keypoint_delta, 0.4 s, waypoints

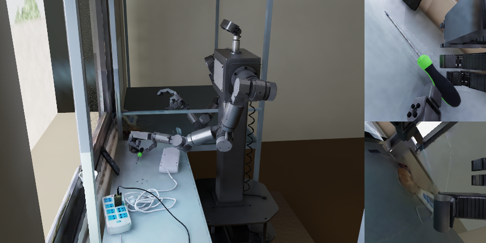R -118 703 2255, -92 36 -12, 24 30 -92, 124, tips -60 -28 152, -103 -169 146, -79 -190 142, -6 -90 64. L -238 842 1805, -7 99 -8, -98 -6 18, 17, tips -56 93 117, -60 123 118, -29 126 115, -11 105 33. Camera 865, 0 34 94, 100 0 0

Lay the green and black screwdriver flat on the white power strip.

R500500500500500500500500500 L502445501503500497494499498t500500500i500500500m500500500r500500500
